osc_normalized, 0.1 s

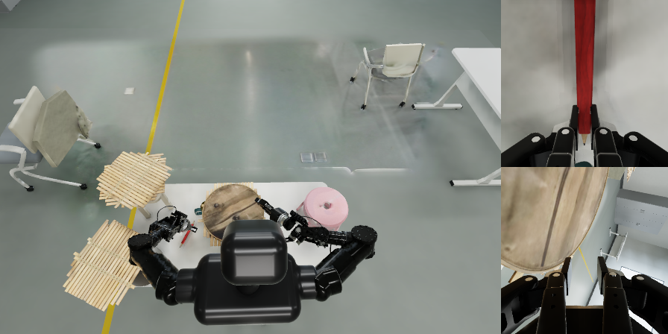R 381 -64 337, 71 60 -38, 14 41 90, 30. L 358 319 34, 19 -9 -98, 42 91 0, 13. Camera -95 5 1431, 52 -3 -85, -2 -100 2

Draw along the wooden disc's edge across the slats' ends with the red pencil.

[-0.005, -0.011, -0.007, 0.004, 0.003, -0.004, 0.31, 0.002, 0.003, -0.022, 0.000, 0.000, 0.000, 1.00]
